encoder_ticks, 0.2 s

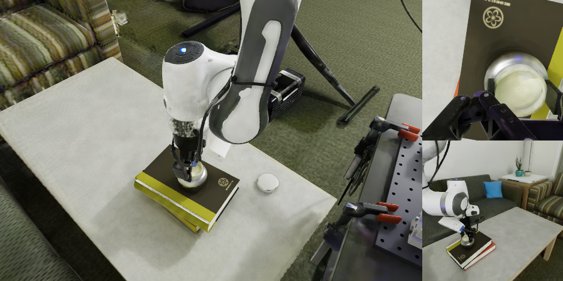R joints -4 61 8 -109 -35 169 24, 537 85 144, 0 0 -100, -16 99 0, 58. Camera 254 452 771, 35 -57 -75, -85 -53 0
2008,2738,2136,811,1645,3968,2322,58

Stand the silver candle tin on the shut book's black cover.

2010,2746,2135,816,1643,3972,2325,18
